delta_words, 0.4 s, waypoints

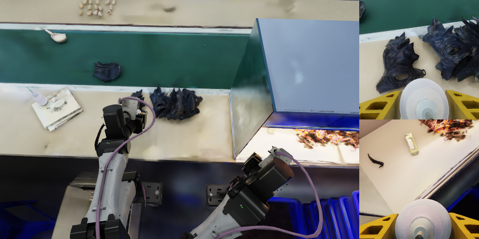R 276 646 160, 49 64 59, 74 5 -67, 44. L -170 692 365, 13 59 79, 99 0 -17, 40. Camera 810, 0 90 44, 100 0 0

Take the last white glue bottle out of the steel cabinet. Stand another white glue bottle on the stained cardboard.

R left 66 up 5 away 1 tipnear 1 ccw 30 tipleft 4 close 3 L left 95 up 16 away 41 tipaway 1 ccw 14 close 2
